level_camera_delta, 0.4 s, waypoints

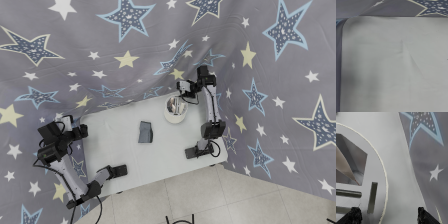R 81 928 357, -68 74 3, -2 -5 100, 43. L -486 849 119, -11 87 49, 97 -1 24, 94. Camera 1163, 0 97 24, 100 0 0

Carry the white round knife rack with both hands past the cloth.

R457538489489499502499
